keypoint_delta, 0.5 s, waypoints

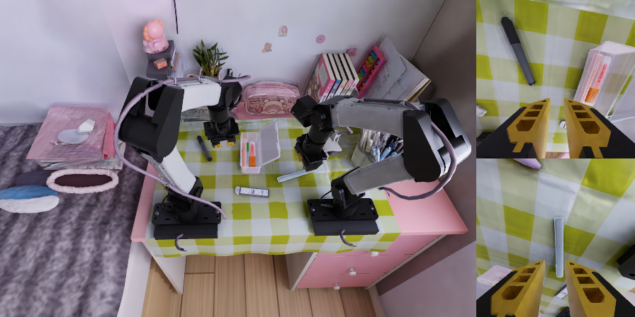R 214 682 539, -6 99 9, 32 11 -94, 26. L -47 658 600, 4 99 14, 98 -7 18, 18. Camera 743, 0 77 63, 100 0 0

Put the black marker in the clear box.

R500500500501500495499499504 L463529477467485560480485550
